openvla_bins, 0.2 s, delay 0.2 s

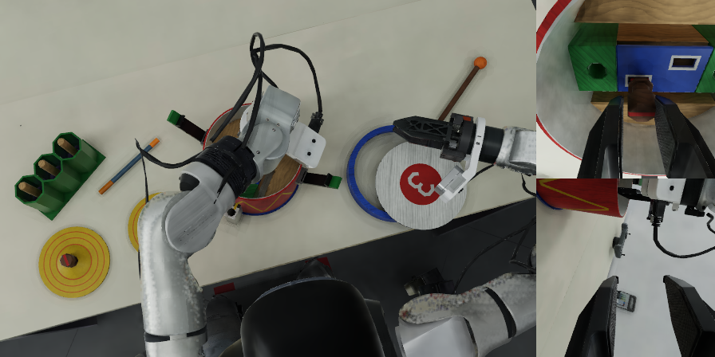R 189 -74 795, -95 -23 22, -19 -14 -97, 31. L -21 -54 859, -19 14 97, -37 91 -21, 19. Camera 932, 0 -22 -98

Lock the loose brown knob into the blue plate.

128 128 128 128 128 128 98 130 129 128 128 128 128 0
